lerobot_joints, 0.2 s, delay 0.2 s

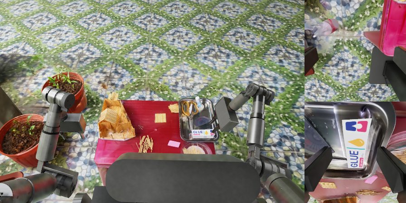R joints 145 -91 -70 -54 2 111 78, 573 -270 80, -1 34 -94, -100 -4 -1, 49. L joints -117 -88 105 -110 -12 135 -22, 457 419 139, 0 1 -100, 2 -100 -1, 80. Camera -37 25 987, 65 2 -76, 3 -100 0
{"right_j1.pos": 144.8, "right_j2.pos": -91.2, "right_j3.pos": -69.9, "right_j4.pos": -53.6, "right_j5.pos": 2.3, "right_j6.pos": 110.6, "right_j7.pos": 78.0, "right_grip.pos": 61, "left_j1.pos": -117.1, "left_j2.pos": -88.0, "left_j3.pos": 105.3, "left_j4.pos": -109.7, "left_j5.pos": -11.8, "left_j6.pos": 134.8, "left_j7.pos": -22.3, "left_grip.pos": 100}

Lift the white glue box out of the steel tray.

{"right_j1.pos": 142.5, "right_j2.pos": -91.4, "right_j3.pos": -72.1, "right_j4.pos": -50.5, "right_j5.pos": 4.4, "right_j6.pos": 105.0, "right_j7.pos": 79.2, "right_grip.pos": 61, "left_j1.pos": -117.1, "left_j2.pos": -88.0, "left_j3.pos": 105.3, "left_j4.pos": -109.7, "left_j5.pos": -11.8, "left_j6.pos": 134.8, "left_j7.pos": -22.3, "left_grip.pos": 100}
